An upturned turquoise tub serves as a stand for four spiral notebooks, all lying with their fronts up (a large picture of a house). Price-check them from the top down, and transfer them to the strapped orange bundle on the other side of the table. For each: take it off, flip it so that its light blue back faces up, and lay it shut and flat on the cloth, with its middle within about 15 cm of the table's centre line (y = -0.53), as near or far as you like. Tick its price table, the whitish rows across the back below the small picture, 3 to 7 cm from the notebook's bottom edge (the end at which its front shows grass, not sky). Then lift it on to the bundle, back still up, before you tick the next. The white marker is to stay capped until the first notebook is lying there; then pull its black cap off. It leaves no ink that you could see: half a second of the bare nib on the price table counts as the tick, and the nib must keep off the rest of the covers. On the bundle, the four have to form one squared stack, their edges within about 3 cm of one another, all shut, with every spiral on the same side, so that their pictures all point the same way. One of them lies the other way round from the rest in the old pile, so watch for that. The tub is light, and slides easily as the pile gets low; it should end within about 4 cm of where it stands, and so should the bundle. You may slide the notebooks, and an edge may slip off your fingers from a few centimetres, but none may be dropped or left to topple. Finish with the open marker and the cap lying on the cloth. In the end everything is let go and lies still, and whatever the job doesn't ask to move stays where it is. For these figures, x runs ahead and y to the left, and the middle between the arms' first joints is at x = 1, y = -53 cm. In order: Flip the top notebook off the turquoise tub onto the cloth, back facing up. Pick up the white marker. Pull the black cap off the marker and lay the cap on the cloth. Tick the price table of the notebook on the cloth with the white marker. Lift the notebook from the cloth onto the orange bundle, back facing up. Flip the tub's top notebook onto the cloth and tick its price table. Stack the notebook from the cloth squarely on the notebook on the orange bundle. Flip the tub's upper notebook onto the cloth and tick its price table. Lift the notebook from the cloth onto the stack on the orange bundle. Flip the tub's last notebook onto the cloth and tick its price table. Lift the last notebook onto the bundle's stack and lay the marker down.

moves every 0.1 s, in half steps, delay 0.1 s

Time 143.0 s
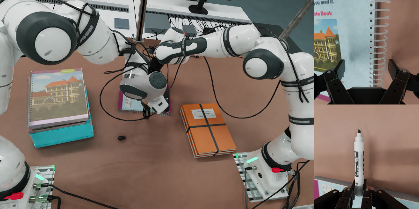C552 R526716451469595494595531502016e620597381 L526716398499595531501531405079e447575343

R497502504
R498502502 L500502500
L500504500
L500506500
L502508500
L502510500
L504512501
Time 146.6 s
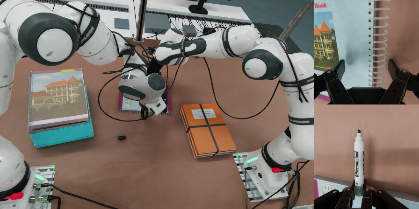C552 R525717450469595494595531502016e620597381 L523718398498595531501531405079e447576344

R504496444 L518504527
R503496436 L522504530501500496500
R504496434 L524506528
R504498434 L524508528
R504498434494498497490 L524508528
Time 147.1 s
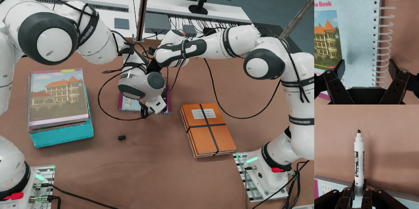C552 R525717450468595497595532502016e620596380 L523718399498595531502531405079e447576344

R504498434492498497490 L524508528
R504498434492498497490 L524508530
R504498434492498497490 L524508528
R504498434492498497490 L524508528
R504498434492498497490 L524508530
R504498434492498497490 L524508528
R504498434492498497490 L524508528
R504498434492498497490 L524508528
R504498434492498497490 L524508528
R504498434492498497490 L524506530
R504498434492498497490 L524504530
R504498434492498497490 L522492532499494494500
R504498434492498497490 L521480534499490492500
R504498434492498497490 L519466535499486492500
R504498434492498497490 L516452539501482490500
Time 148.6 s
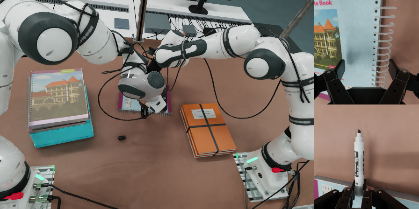C552 R525717450468595497595532502016e620596380 L523718399498595530505530405079e446575344

R504498434492498497490 L516438543504482488500
R503498436492498497490 L513428546504482484500
R503498436492498497490 L511426548506488473500
R504498434492498497490 L509430550506494458500
R502498434492498497490 L501438549508504449500
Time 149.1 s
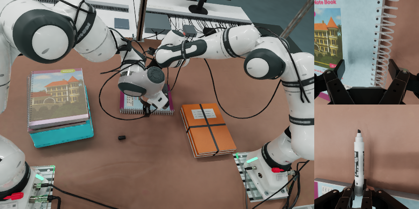C552 R525717450468595498595532503016e620595380 L527713399506596527513526404079e444574343

R502498432492498497490 L493446549508512445500
R502498432490498497490 L491452547516524462500
R502498432490498497490 L493454545521534481500
R502498432490498497490 L501454545528536502500
R502498432490498497490 L514450544530536517500
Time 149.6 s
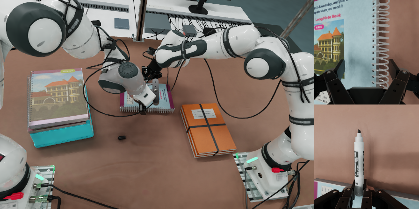C552 R525717450468595498595532503016e620595380 L526711399532591526502527404079e440572344

R502496432490498497490 L516448545530522533500
R502496432490498497490 L513450546527508547500
R502496432490498497490 L513450546523488548500
R502496432490498497490 L511448548522478546500
R502496432490498497490 L505452545519464521500
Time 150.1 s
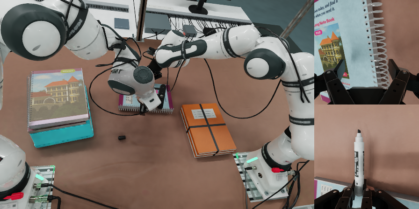C552 R525717450468595498595532503016e620595380 L526709399508593535489536407079e442570340

R502496432490498497490 L499456544518454501500
R502496432490498497490 L495462544519456479494
R502496434492498497490 L492464543519464466494
R502496434492498497490 L495462544523486455494
R500496433490498497490 L493456549524504447500
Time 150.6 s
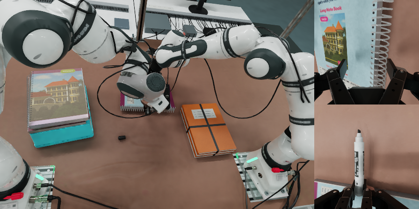C552 R526717450469595498595532503017e620595380 L527708398508590543511542410074e445569336

R500496431490498497490 L491452549527518455500
R500496431490498497490 L491450549529526468500
R500496431490498497490 L499448546536532491500
R500496433490498499490 L516446545542538506500e492486485
R502496434490498499490 L524446544543528521495
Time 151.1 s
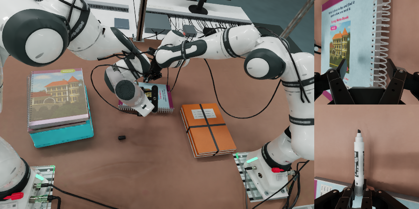C552 R526717450469595498595531503016e620595380 L525707398530582548504550413073e444568336

R502496434490498499490 L526448544544518529495
R502496434490498499490 L517450547540498540500
R500496433490498499490 L508450554540478546500
R500496433490498499490 L498448554535466536500
R500496433490498499490 L492448553535460525500
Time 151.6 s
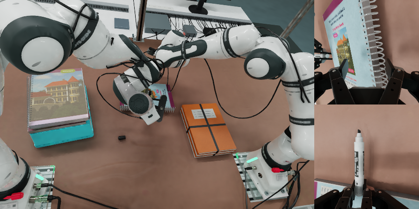C552 R526717450469595498595531503016e620595380 L527705398512577562488564424069e449568330

R500496433490498499490 L491450549533458499500
R500496433490498499490 L491456547531456480500
R500496433490498499490 L493464545530470464494
R500496433490498499490 L494468544532486460494
R500496433490498499490 L495470544534510461494
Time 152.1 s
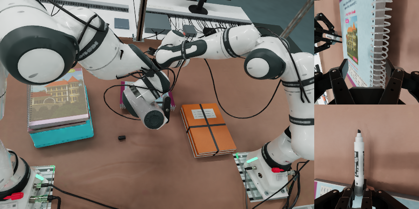C552 R526717450469595498595531503016e620595380 L526703397505567574509574433063e452568326

R500496433490498499490 L491466547536526463500
R500496433490498499490 L493464545539532480500
R500496433490498499490 L494460542541530494500
R500496433490498499490 L498456538547524513500
R500496433490498499490 L505458533549518523500
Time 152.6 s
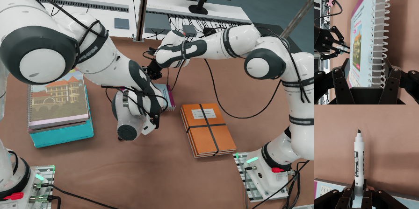C552 R526717450469595498595531503016e620595380 L526703399526552581506583445063e453568326

R500496433490498499490 L507464531547498525500
R500496433490498499490 L510476530541482524500
R500496433490498499490 L504490527534462517500
R500496435490498499490 L506502525528450512500
R500496435492498499490 L510508526521458507500
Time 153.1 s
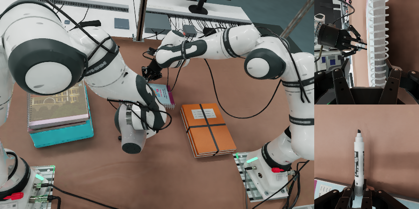C552 R526717449469595498595531503016e620595380 L525697400512532594499595468063e459571323

R500496435492500499490 L513510524515470506500
R499496437492500499490 L512508526509482505500
R499496439492500499490 L508500526508488503500
R499496439492500499490 L508492526506492503460
R499496439492500499490 L507486523506494503460
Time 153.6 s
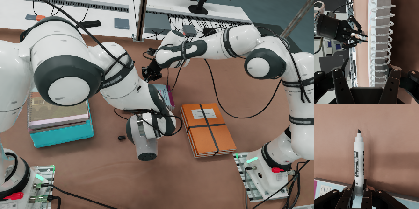C552 R526717449469595497595531503016e620595380 L525701401501528596501596472061e466577324

R499496439492500499490 L507486521506494503460
R499496439492500499490 L507490519504496503460
R499496439492500499490 L504498513504496503474
R501496441492500499490 L502502510502498502479
R500496443492500499490 L502500512504500503479
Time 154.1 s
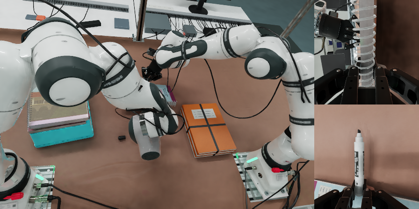C552 R526717448469595497595531503016e620595380 L526699402499527596501596473022e467578324

R500496445492500499490 L500496514504500503479
R500496445492500499490 L500496516
R500496445492500499490 L500496516
R500496445492500499490 L500496516
R500496445492500499490 L500496516
R500496445492500499490 L500496516
R500496445492500499490 L500496516
R500496445492500499490 L500496516
R500496445492500499490 L500496516
R500496445492500499490 L500496516
R500496445492500499490 L500496516
R500496445492500499490 L500496516
R500496445492500499490 L500496516
R499494449492500499490 L500496516
R499492453492500499490 L500496516
R499484478492500499490 L500496516
R500476502492500499490 L500496516
R517456523492500499490 L500490514502500502490
R532438545492500499490 L500484514500500500490
R569414555 L499450508488500500490
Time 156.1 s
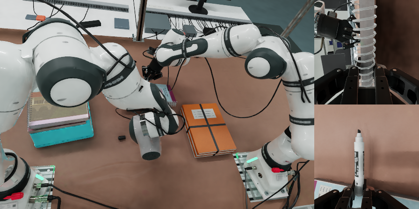C552 R527713450469595495595531502016e622593380 L526699403498527596500596473021e465577324

R602396562 L500418500478500499490
R628388562 L501374490468502497490
R646386552 L503340482464504497490
R654388541 L498320475464506497490
R655390535 L489316468466508497490
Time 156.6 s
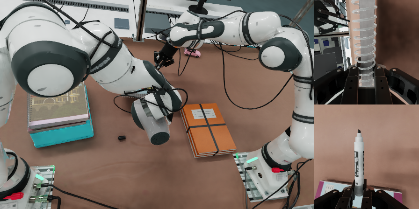C552 R545693463469595493595531500017e632583380 L528685405495546588501589454021e455568321

R655394531501502496490 L483346463472508496490
R653398529501506494490 L481380463478508497490
R658404526498520488490 L483426465488506498490
R661410520497530481490 L487462468494506499490
R663412516493542477490 L492484471498506498490
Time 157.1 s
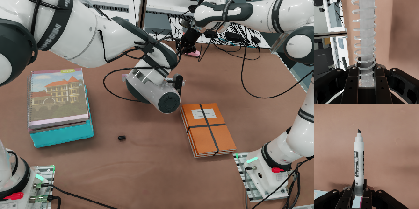C552 R572672470473596494596526492017e645570375 L527665404495559581502581441021e441557314

R661412516492548474490 L496490473500506498490
R659412516492550474490 L499486478500506498490
R659412518492552474490 L501480480503506496490
R653416521493550477490 L502476484503506496490
R644418523493548477490 L498476490503504496490
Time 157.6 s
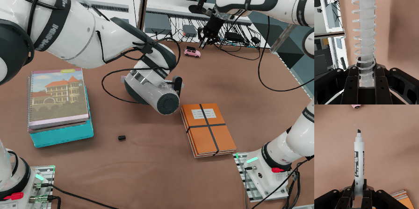C552 R602655472488599493592508461017e653563369 L527666401497560580501580440021e440557313

R606436524496536483490 L495480495
R571456523498526488490 L494488499
R536478519499514492490 L496496501
R518492517501508494490 L502504502
R508498515 L506506503
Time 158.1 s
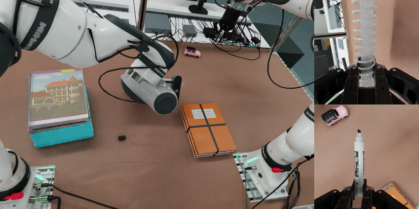C552 R616647473494599491584501446017e657561367 L526663400498559581501581441021e437555311

R506500517 L508504503
R506500517 L507504505
R506500517 L507504505
R504500517 L507504505
R504502515 L507504505
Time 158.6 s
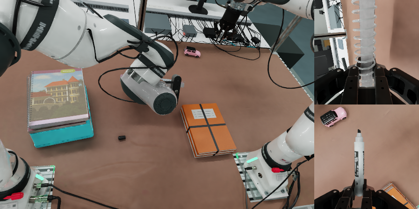C552 R617646474495600492584500445017e657561367 L525663400498559581501581441021e437555311

R502504512 L505504505
R501506508 L506504503
R499504504 L506504503
L506504503
L506502503
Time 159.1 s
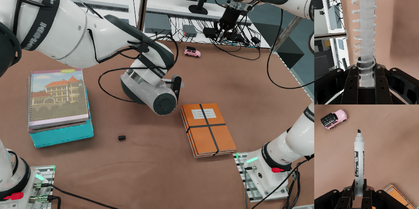C552 R617647475496600492583499445017e656561368 L526664400498559581500581441021e437555311

L506500503
L506498503
L504498503
hold
hold
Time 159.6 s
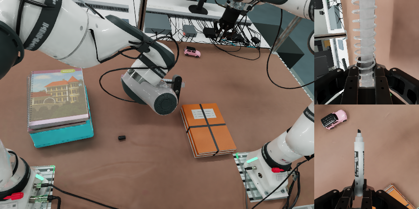C552 R617647476496600493583500445017e656562368 L526664400498559581501581441021e438556311

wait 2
L504498499500504502490
L509494497498506502490
L533480493487520504490
L556464488478536509490
L575448487470550514490
L581432484465556515490
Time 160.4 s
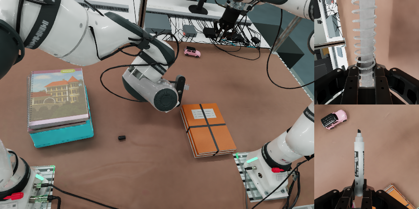C552 R617647476496600493583500445017e656562368 L535662399508565575490576435021e437556312

L584422482463560515490
L584418480466560513490
L559436483477544507490
L566438479477546507490
L571444472473548506490
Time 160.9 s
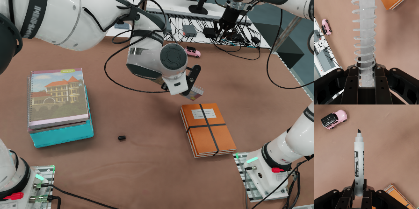C552 R617647476496600493584500445017e656562368 L547652398522579557463561430021e436555313

L564454475475540504490
L580456476480546499490
L595466474484550496490
L615482463490560488490
L630494457497566479490
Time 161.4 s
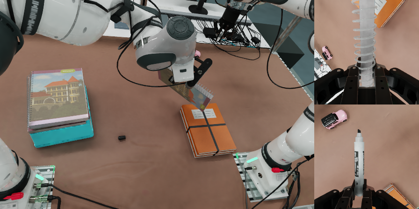C552 R617646476496600493584500445017e656561368 L559645392532586539441551437021e437556314

L636504454502568472490
L636508454505568468490
L634506455505566466490
L633500459505566464490
L633496463505564464490
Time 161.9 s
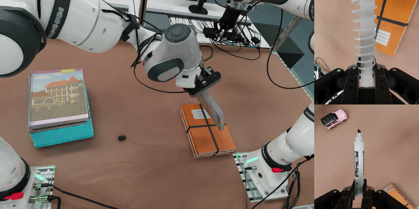C552 R617646475496600492584499445017e656561368 L580648381556580521425560470021e442561323

L630494469504560462490
L610504482501544466490
L588514491498530471490
L561528499495516477490
L542536500496508483490
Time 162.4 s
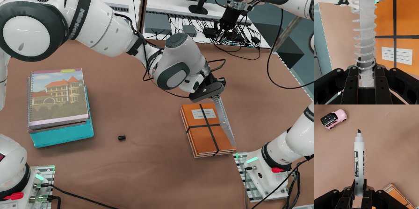C552 R617646475496600492584499445017e656561368 L597653375570572503428570498021e446572340

L531530498498502486490
L525522498498500488490
L523510497499500490490
L521504497499500490490
L523506497499498490490
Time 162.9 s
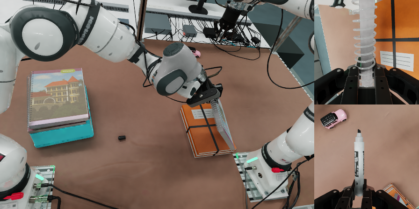C552 R617646475496600492584499445017e656561368 L598662375571570500430571499021e449579346

L523512495499498490490
L523516495499498490490
L523518493499498490490
L523514493499498490490
L523510493499498490490
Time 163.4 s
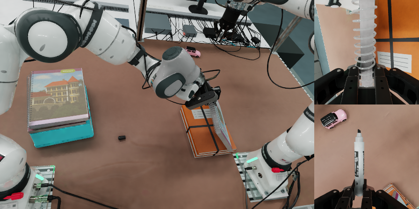C552 R617646475496600492584500445017e656561368 L598667376571570500430571499021e450581347

L523506495499498490490
L521506493499498490490
L522508491498498490490
L522510491498498490490
L522510489498498490490
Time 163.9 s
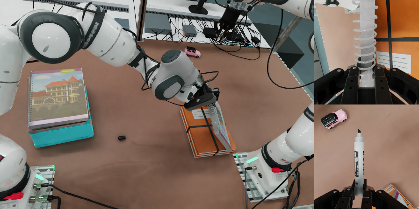C552 R617646475495600493584500445017e656561368 L598668376572570501430572499020e450582348

L522508489497498491490
L520508489497498491540
L520506489497498491540
L520506489497498491540
L518510489497498493533
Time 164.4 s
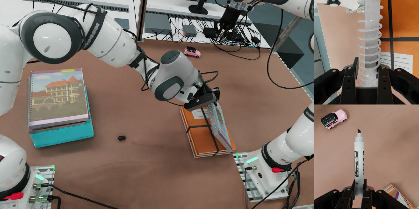C552 R617646475495600493584500445017e656561368 L599668376573568501432573500045e451583348

L512514488496500497519
L508514489496500499506
L505510491
L503506492
L503502494
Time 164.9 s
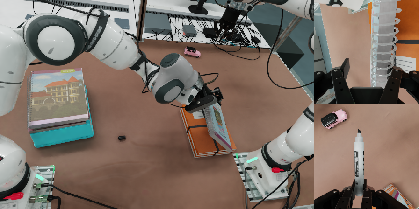C552 R617646475495600493584500445017e656561368 L601669375574567501433574499065e452584348

hold
hold
hold
hold
L496500499
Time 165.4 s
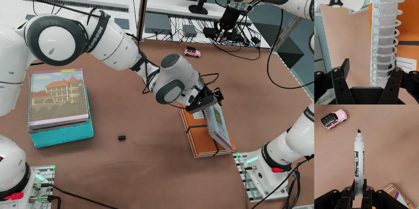C552 R617646475495600493584500445017e656561368 L601669375574567501433574498065e452584348

L496502499
L488512498
L480524499
L466550499
L452576499
L450596499
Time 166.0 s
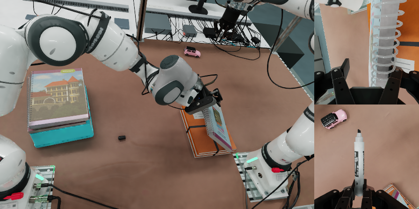C552 R617646475495600493584500445017e656561368 L600672375574567501433574497065e453585349

L452610497
L466602495
L481586493504504499500
L495562495505504497500
L503542494505506497500
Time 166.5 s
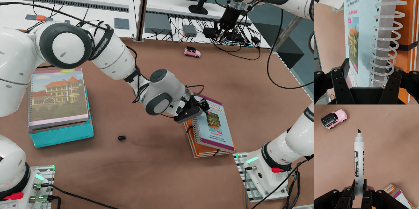C552 R617646475495600493584500445017e656561368 L593693375573568501432573495065e454592353

L508524499507506497500
L509512505507504497500
L508502511507504497500
L506496511507504497500
L504490511507504497500
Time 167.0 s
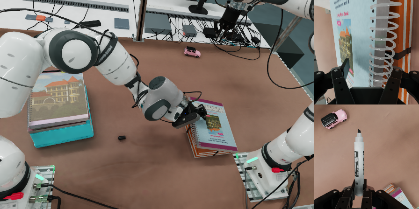C552 R617646475495600493584500445017e656561368 L594698373573568500432573495065e456596354

L502488510507504497500
L501488510507504497500
L501488508507504497500
L499490508
L499494506
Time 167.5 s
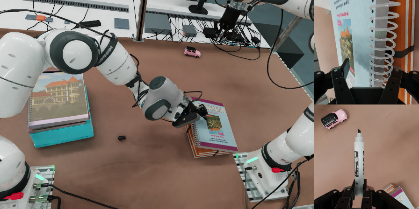C552 R617646475495600493584500445017e656561368 L595697374574567500433574499065e457597354

L497496504
L496498501
hold
hold
hold
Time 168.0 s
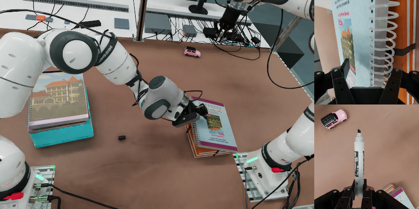C552 R617646475495600493584500445017e656561368 L595697375574567501433574499065e456597355

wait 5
L499500496
L495502495
L492502497
L479500495
L466500495
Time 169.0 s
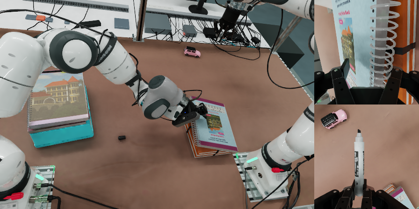C552 R617646475495600493584500445017e656561368 L594697375575567501433575498065e455597355

L452500495
L442498495
L432494494
L424490493
L414466493500494514500
